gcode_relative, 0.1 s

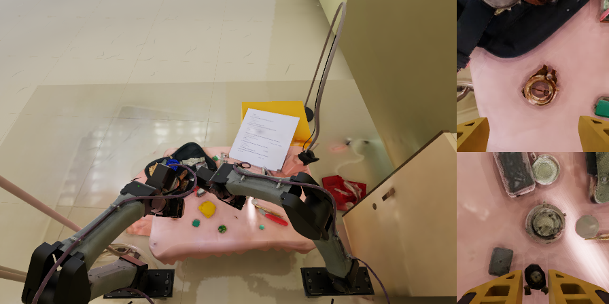R 269 -5 46, 29 -24 -93, -53 -85 5, 14. L 218 231 77, 26 -2 -97, -10 -100 0, 61. Camera -114 20 894, 57 1 -82, -1 -100 -1

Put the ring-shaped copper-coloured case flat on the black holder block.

T1 G91 G1 X1.3 Y1.8 Z-3.5 A-0.1 B0.1 C0.8 S8.1
T2 G91 G1 X0.3 Y-0.7 Z-3.4 A0.1 B0.5 C-0.4 S61.0
